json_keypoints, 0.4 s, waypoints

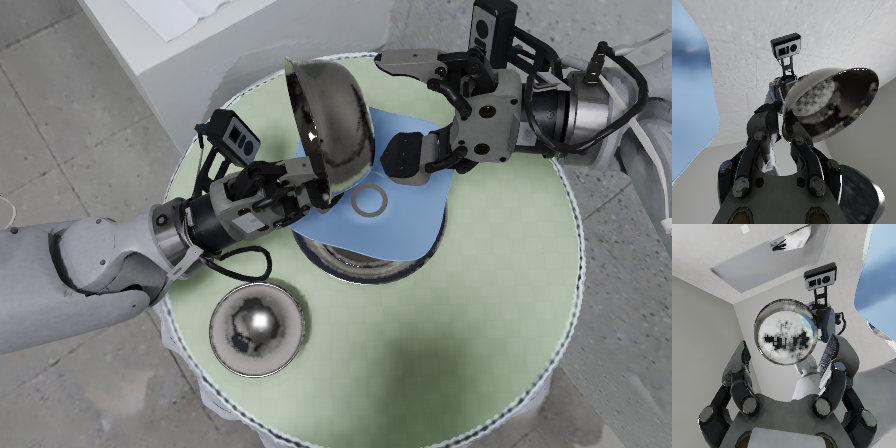R 492 21 322, -5 99 -16, -30 -16 -94, 100. L 460 60 267, 50 -82 29, 1 34 94, 4. Camera 242 11 715, 34 7 -94, 20 -98 0
{"right": {"points": [497.8, -97.1, 340.6, 509.6, 31.1, 378.0, 473.6, 11.4, 265.7]}, "left": {"points": [399.9, 158.1, 232.4, 460.3, 64.2, 278.0, 460.1, 56.2, 255.5]}}

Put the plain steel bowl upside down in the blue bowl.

{"right": {"points": [493.4, -89.4, 341.0, 498.6, 35.6, 359.5, 474.6, 22.1, 284.5]}, "left": {"points": [400.1, 158.1, 232.5, 460.6, 63.6, 276.3, 460.5, 56.9, 257.5]}}
